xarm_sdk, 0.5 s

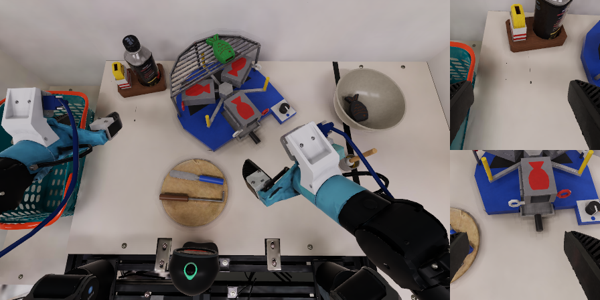R 268 -120 173, 60 37 -71, 53 -85 0, 92. L 349 279 160, 76 -3 -65, 0 -100 4, 93. Camera 145 -25 588, 30 0 -95, 1 -100 0
right.set_servo_cartesian([267.9, -120.1, 172.7, 179.9, -44.8, 31.9])
right.set_gripper_position(844)
left.set_servo_cartesian([348.6, 278.9, 160.5, 176.2, -49.2, 3.1])
left.set_gripper_position(846)

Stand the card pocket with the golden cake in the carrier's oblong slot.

right.set_gripper_position(850)
left.set_servo_cartesian([332.2, 281.2, 169.7, 180.0, -45.8, -0.7])
left.set_gripper_position(850)
